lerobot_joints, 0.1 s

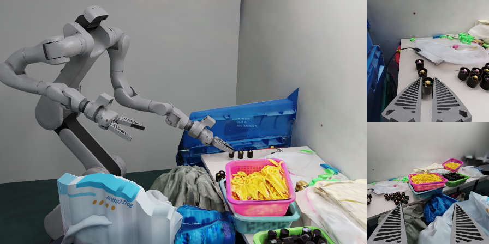R joints -128 0 9 -163 8 -16 4, 340 -259 284, 93 1 -36, 1 -100 1, 119. L joints 54 1 11 -94 -14 27 29, 635 219 53, 83 21 -51, 25 -97 1, 25. Camera 1068 -1665 907, -32 88 -34, 94 34 0
{"right_j1.pos": -128.2, "right_j2.pos": 0.5, "right_j3.pos": 9.3, "right_j4.pos": -163.0, "right_j5.pos": 7.5, "right_j6.pos": -16.0, "right_j7.pos": 3.6, "right_grip.pos": 99, "left_j1.pos": 54.5, "left_j2.pos": 0.5, "left_j3.pos": 11.5, "left_j4.pos": -94.2, "left_j5.pos": -14.1, "left_j6.pos": 26.7, "left_j7.pos": 29.2, "left_grip.pos": 21}

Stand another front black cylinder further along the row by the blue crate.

{"right_j1.pos": -128.2, "right_j2.pos": 0.5, "right_j3.pos": 9.3, "right_j4.pos": -163.0, "right_j5.pos": 7.5, "right_j6.pos": -16.0, "right_j7.pos": 3.6, "right_grip.pos": 99, "left_j1.pos": 54.2, "left_j2.pos": 0.6, "left_j3.pos": 11.4, "left_j4.pos": -92.5, "left_j5.pos": -13.9, "left_j6.pos": 25.1, "left_j7.pos": 29.0, "left_grip.pos": 15}
